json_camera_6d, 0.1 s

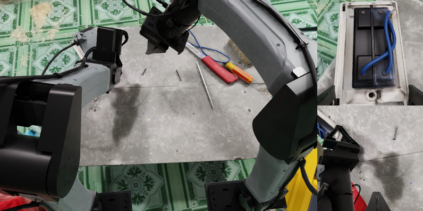R -22 -140 553, -49 29 83, 82 48 31, 0. L -192 -136 686, -41 -30 86, 83 -51 22, 69. Camera 640, 4 -30 -95
{"right": {"position": [-0.022, -0.140, 0.553], "rotation": [0.303, -0.829, 0.469, 0.820, 0.478, 0.315], "gripper": 0.000}, "left": {"position": [-0.192, -0.136, 0.686], "rotation": [-0.371, -0.809, -0.456, 0.835, -0.506, 0.219], "gripper": 0.069}}

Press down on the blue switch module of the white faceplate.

{"right": {"position": [-0.051, -0.151, 0.554], "rotation": [0.313, -0.823, 0.474, 0.801, 0.497, 0.333], "gripper": 0.000}, "left": {"position": [-0.190, -0.130, 0.668], "rotation": [-0.240, -0.862, -0.447, 0.927, -0.340, 0.158], "gripper": 0.028}}
